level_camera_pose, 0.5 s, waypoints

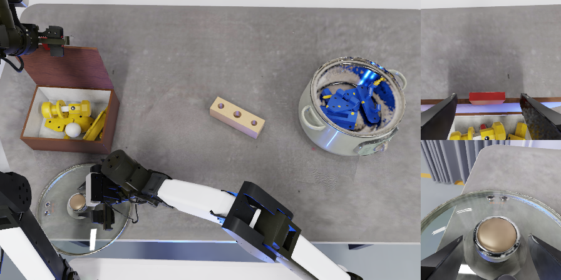R -300 825 207, -86 50 -12, -14 -1 99, 61. L -361 618 519, 5 77 63, 100 0 -7, 61. Camera 882, 1 91 41, 100 -1 0
R425706302414550488486499599061 L410655380505577563600500493061

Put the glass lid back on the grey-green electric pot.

R423708302415551489487500599058 L410657382504577563600500494062
